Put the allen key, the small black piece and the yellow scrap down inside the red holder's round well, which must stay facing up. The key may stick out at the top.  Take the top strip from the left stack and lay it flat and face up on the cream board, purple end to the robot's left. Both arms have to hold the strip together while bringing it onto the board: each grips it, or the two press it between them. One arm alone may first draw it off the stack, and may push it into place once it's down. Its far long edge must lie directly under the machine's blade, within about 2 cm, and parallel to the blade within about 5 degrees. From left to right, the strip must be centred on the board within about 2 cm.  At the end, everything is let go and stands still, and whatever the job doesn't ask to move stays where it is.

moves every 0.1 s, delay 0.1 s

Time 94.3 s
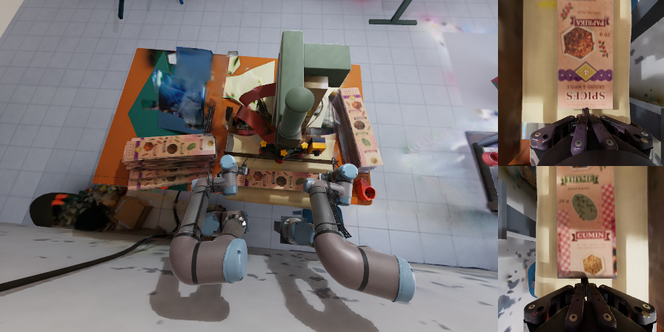C573 R611786306501600500509500600001 L467786319499600500491500400000

L505503499
R498501499 L504502499
R498501499 L504502499
R498501499 L504502499
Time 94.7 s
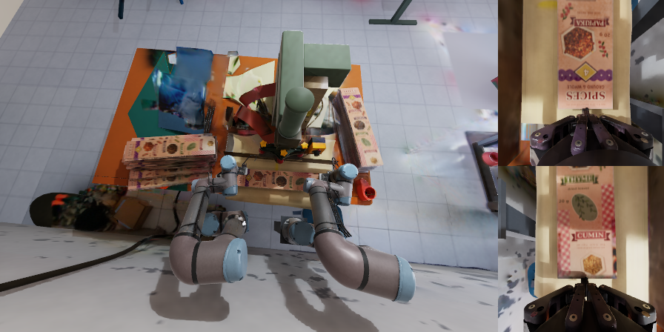C573 R611787306501600500510500600001 L467787319499600501491500400000

R498501499 L504502499
R498500499 L504502499
R497500499 L504501499
R498503505 L504504504
R499505510 L505506509
R500507515 L505508515
R501508519 L505509519
R501507521 L506508522
R501506522 L506506523
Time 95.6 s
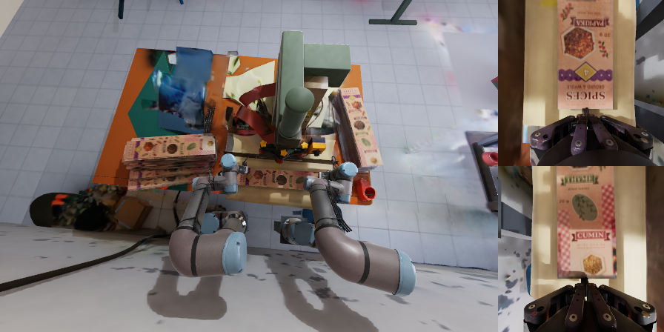C573 R612788309501600500509500600001 L468788322500600500491500400000

R501505523 L506505524
R501504523 L506504525
R501504523 L506504524
R501503523 L506503525
